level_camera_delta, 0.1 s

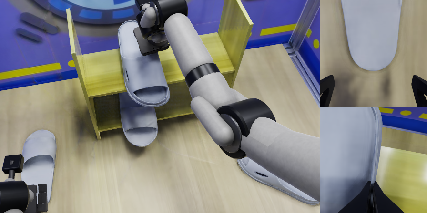R -23 658 628, -17 88 43, 92 -1 38, 3. L -348 862 271, -3 95 30, 99 -1 13, 89. Camera 941, 0 84 55, 100 0 0

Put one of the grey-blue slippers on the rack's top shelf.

R500499503502501499497 L500500500500500500501
